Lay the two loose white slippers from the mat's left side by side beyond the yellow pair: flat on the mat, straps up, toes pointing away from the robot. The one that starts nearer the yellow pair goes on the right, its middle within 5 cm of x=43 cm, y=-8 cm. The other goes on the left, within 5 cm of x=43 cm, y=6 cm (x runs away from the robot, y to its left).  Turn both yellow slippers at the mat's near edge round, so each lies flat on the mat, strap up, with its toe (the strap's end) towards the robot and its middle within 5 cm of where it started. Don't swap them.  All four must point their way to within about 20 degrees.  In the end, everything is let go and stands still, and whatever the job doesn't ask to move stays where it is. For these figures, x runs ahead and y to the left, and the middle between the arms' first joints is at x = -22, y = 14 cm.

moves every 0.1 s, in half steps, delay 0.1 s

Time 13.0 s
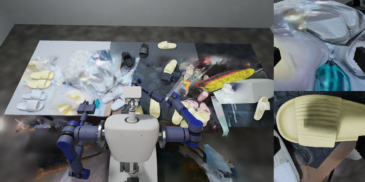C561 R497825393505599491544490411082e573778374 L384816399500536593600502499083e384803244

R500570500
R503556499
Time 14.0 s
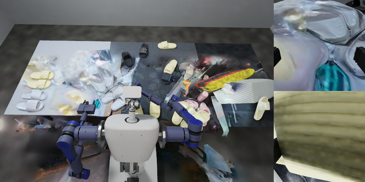C561 R497841392505600491542490410068e574783371 L384816399500536593600502499083e384803244

R502478501
R503452499
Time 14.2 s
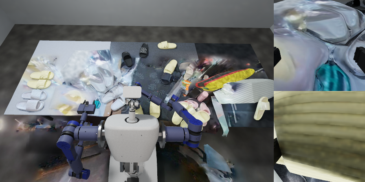C561 R497841392505599491542490410068e574783371 L384816399500536593600502499083e384803244

R501418498
R500392500
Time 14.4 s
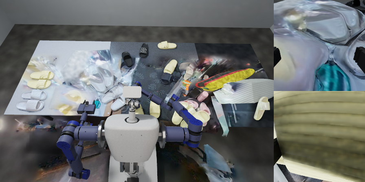C561 R498835392505599491542489410068e574782372 L384816399500536593600502499083e384803244

R499408502
R497434501
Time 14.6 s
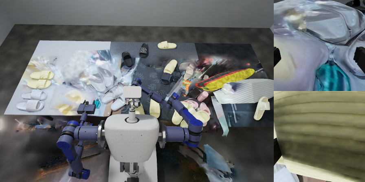C561 R498824392505599491542490410068e573778374 L384816399500536593600502499083e384803244

R499466502
R500490500
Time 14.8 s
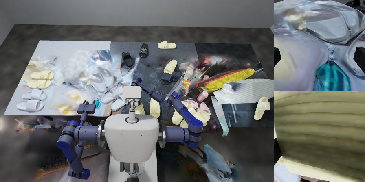C561 R498819392505599491542490410068e572776376 L384816399500536593600502499083e384803244

hold
hold
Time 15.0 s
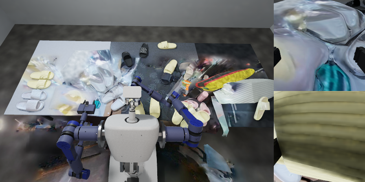C561 R498818392505599491542490410068e572775376 L384816399500536593600502499083e384803244

hold
R496500499499486502490
R492500497499474502490
R484500492500448500490
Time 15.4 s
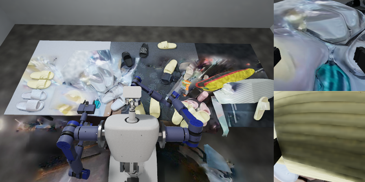C561 R498818392505599491548490413068e572775376 L384816399500536593600502499083e384803244

R477500488500424500490
R477500482500416500490
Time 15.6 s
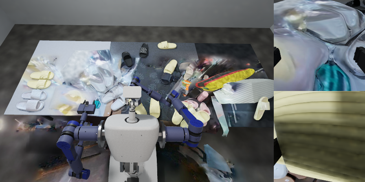C561 R496818391507599492568490427067e571772377 L384816399500536593600502499083e384803244

R480500478501414498490e486460516
R485498476500412500490e492462516
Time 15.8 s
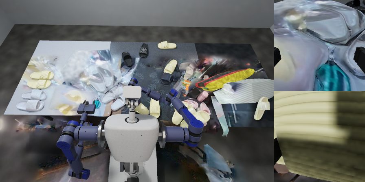C561 R493818389509599494588489453067e569769379 L384816399500536593600502499083e384803244

R492498474500410500490
R498500474502412501490
